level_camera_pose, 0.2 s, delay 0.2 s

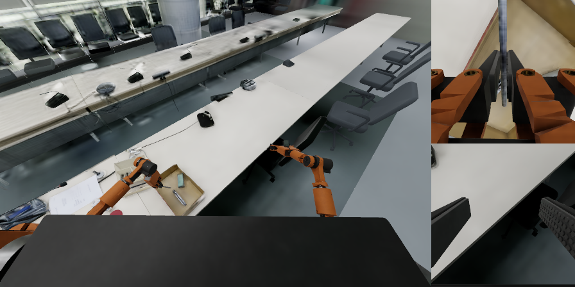R 399 746 564, 0 65 76, 100 3 -2, 73. L -367 930 366, 0 100 3, 17 -3 99, 7. Base. Camera 1043, 0 79 61, 100 0 0
R600687391500565576600503498073 L408733341500600503517497599007 B500500500

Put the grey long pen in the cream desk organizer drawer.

L394732343499600504501496600000
